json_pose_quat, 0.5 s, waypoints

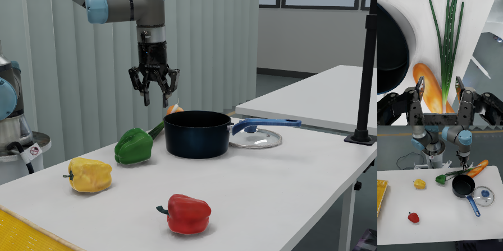R 381 -188 107, 9 8 -99, -69 72 0, 51. Camera -99 -1384 403, 42 87 -27, 90 -43 0
{"arm": {"position": [0.381, -0.188, 0.107], "rotation": [0.057, -0.372, 0.926, 0.020], "gripper": 0.051}}

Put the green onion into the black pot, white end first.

{"arm": {"position": [0.386, -0.161, 0.019], "rotation": [0.060, -0.355, 0.933, 0.022]}}
